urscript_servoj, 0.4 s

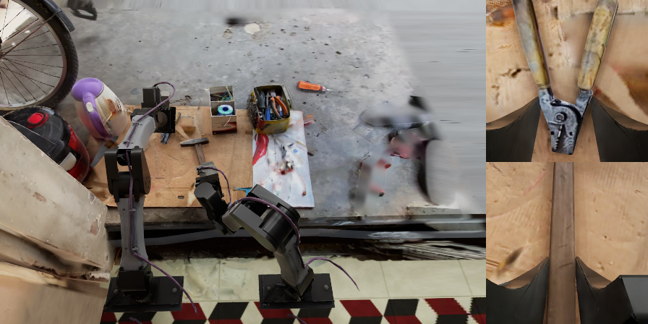R joints 49 115 43 47 31 13, 359 59 18, 90 25 -35, 27 -96 1, 26. L joints 1 144 123 -32 2 3, 601 237 20, 60 -2 -80, -4 -100 0, 52. Camera -105 -46 946, 51 -2 -86, -2 -100 2
servoj([0.8565, 1.9990, 0.7501, 0.8255, 0.5397, 0.2231]) # right
rq_move(179) # right
servoj([0.0151, 2.5138, 2.1493, -0.5648, 0.0311, 0.0535]) # left
rq_move(104) # left

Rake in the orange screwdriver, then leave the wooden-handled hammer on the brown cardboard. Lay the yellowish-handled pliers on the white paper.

servoj([0.8635, 1.9743, 0.7237, 0.8245, 0.5485, 0.2203]) # right
rq_move(255) # right
servoj([0.0214, 2.5171, 2.1693, -0.6108, 0.0412, 0.0537]) # left
rq_move(225) # left
